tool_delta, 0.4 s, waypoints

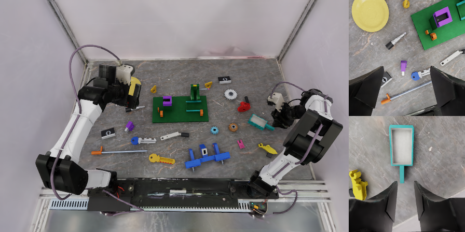R 443 891 451, -44 84 31, 56 -2 83, 32. L -221 743 494, 25 75 61, 92 0 -38, 87. Camera 962, -3 88 48, 100 3 0

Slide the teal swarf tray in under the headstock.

R500490505502505501499 L500500500501501499500
